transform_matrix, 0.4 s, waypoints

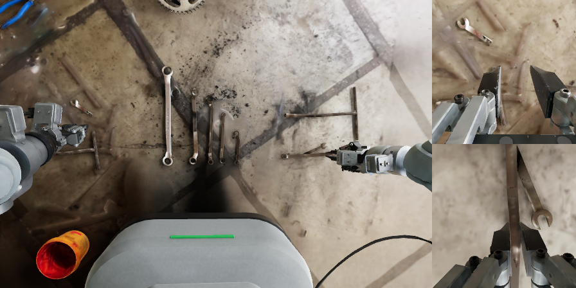R 232 -432 15, -2 27 -96, 100 7 0, 11. L 312 324 153, 28 0 -96, 0 -100 0, 30. Camera 297 3 789, -4 -6 -100, 1 -100 6
right matrix: -0.071 0.997 -0.017 0.232 0.960 0.073 0.270 -0.432 0.271 0.003 -0.963 0.015; gripper: 0.011
left matrix: 0.960 -0.001 0.281 0.312 -0.001 -1.000 -0.002 0.324 0.281 0.002 -0.960 0.153; gripper: 0.030

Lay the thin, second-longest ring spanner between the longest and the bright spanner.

right matrix: -0.070 0.997 -0.024 0.232 0.960 0.073 0.270 -0.433 0.271 -0.004 -0.963 0.074; gripper: 0.000
left matrix: 0.960 -0.002 0.281 0.313 -0.001 -1.000 -0.001 0.324 0.281 0.001 -0.960 0.152
